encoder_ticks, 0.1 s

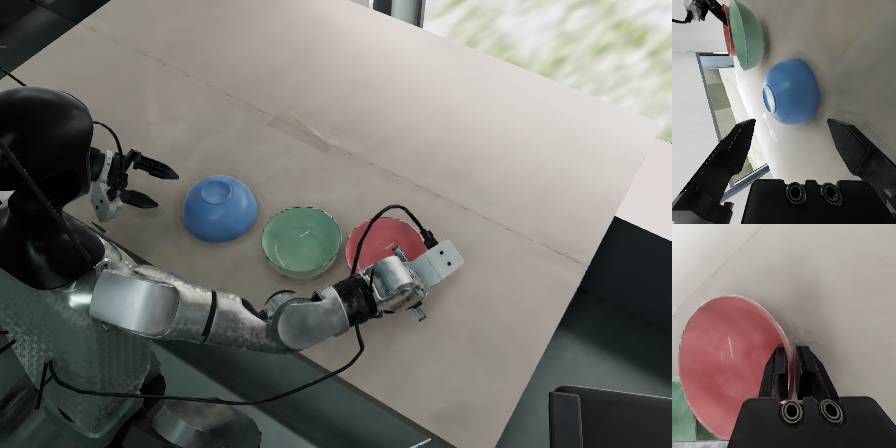R joints -49 -53 -1 53 52 62 16, 358 -325 29, 60 14 -79, -31 -86 -40, 7. L joints -7 58 -3 -14 34 -39 -34, 255 112 71, 48 -68 -56, -31 46 -83, 81. Camera -242 -575 1022, 50 33 -80, 55 -83 0
1491,1444,2040,2649,2643,2750,2225,7,1974,2704,2015,1884,2438,1603,1656,81

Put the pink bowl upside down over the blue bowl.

1518,1431,2006,2586,2671,2779,2207,0,1959,2717,2009,1898,2371,1605,1626,82
